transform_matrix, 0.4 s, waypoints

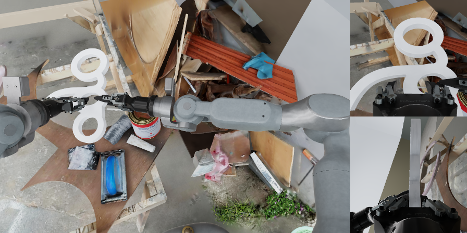R 556 232 212, 38 92 -8, 21 -17 -96, 20. L 573 298 207, 65 -28 -71, -28 -95 11, 62. Camera 127 70 798, 48 -10 -87, -20 -98 0
right matrix: 0.901 0.210 0.379 0.556 -0.347 -0.175 0.921 0.232 0.260 -0.962 -0.085 0.212; gripper: 0.020
left matrix: 0.705 -0.281 0.651 0.573 -0.124 -0.953 -0.277 0.298 0.698 0.115 -0.707 0.207; gripper: 0.062

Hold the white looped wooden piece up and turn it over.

right matrix: 0.901 0.211 0.380 0.556 -0.348 -0.173 0.921 0.232 0.260 -0.962 -0.083 0.212; gripper: 0.000
left matrix: 0.708 -0.293 0.643 0.556 -0.138 -0.950 -0.282 0.304 0.693 0.111 -0.712 0.238; gripper: 0.064
